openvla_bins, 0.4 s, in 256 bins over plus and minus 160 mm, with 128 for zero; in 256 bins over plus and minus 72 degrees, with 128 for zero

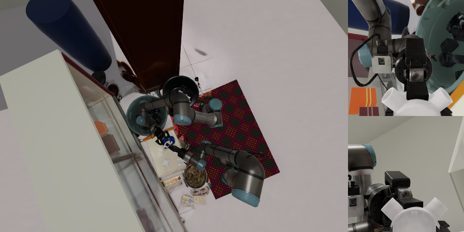R -54 232 1001, 61 64 -47, -69 72 9, 52. L -45 238 994, -81 -37 46, 38 27 89, 51. Camera 1459, -1 -22 -98

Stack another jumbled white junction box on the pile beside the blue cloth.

120 118 134 128 127 128 33 141 134 121 128 129 128 222
